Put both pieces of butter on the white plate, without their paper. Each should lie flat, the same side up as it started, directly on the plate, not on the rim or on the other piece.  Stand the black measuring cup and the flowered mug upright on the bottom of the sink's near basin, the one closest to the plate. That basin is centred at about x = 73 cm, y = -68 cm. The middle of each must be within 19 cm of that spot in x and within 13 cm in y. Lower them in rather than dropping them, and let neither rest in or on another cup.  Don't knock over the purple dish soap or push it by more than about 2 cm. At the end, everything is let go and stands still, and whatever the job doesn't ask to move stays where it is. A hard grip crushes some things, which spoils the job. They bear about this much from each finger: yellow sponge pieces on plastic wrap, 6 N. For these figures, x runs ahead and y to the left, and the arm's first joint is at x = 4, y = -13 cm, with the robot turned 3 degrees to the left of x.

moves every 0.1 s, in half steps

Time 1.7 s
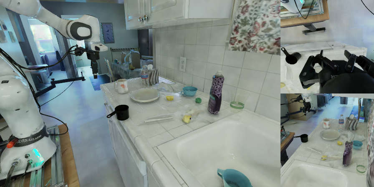C523 R426561467487599505463490593088e365461371

R517496515501500498460
R533494530499500498460
R557490549497502495460
R575490561496502493462
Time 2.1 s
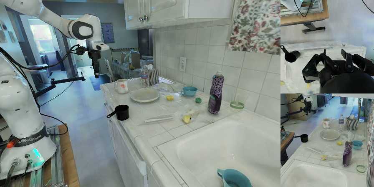C523 R428560470488599506463490592067e367461373

R584492566495504495471
R589496571495504495480
R590496572495506495489
R590496574494506492500
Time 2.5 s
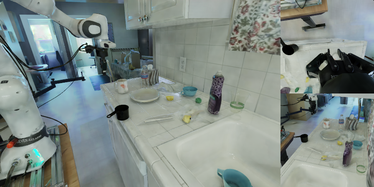C523 R440559479491600505464493593037e378461382

R567498557495504495500
R566500557495504495500
R569504558495504495500
R579504562494506492500
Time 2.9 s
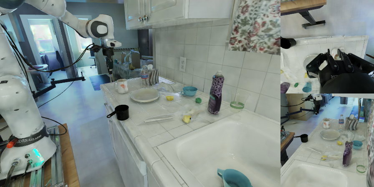C523 R449559487494600503464495593037e386462389

R563502550495506495500
R563516552495506495500
R561524550495504495500
R562528548495504495500
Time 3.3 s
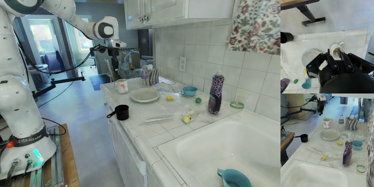C523 R457561494497600502465497594037e394465396

R556526546495504495500
R547528540497504495500
R537528533
R528526526
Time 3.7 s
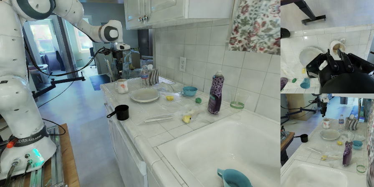C523 R463566498498600501466499594037e400468401

R521522520
R518516517
R516514517
R517512515
